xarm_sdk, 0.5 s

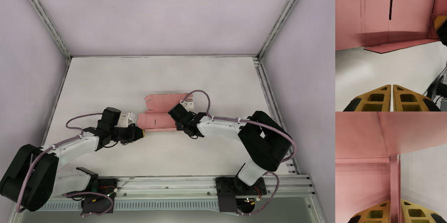R 298 -92 38, 58 0 -81, 0 -100 1, 6. L 211 104 60, 20 -74 -64, 1 -65 76, 0. Camera -112 -3 852, 49 -1 -87, -1 -100 0
right.set_servo_cartesian([298.1, -92.0, 38.2, 179.6, -35.8, 0.4])
right.set_gripper_position(57)
left.set_servo_cartesian([211.3, 103.5, 60.0, 130.1, -6.9, 9.0])
left.set_gripper_position(0)

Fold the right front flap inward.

right.set_gripper_position(23)
left.set_servo_cartesian([232.4, 95.6, 36.1, 130.0, -6.8, 8.5])
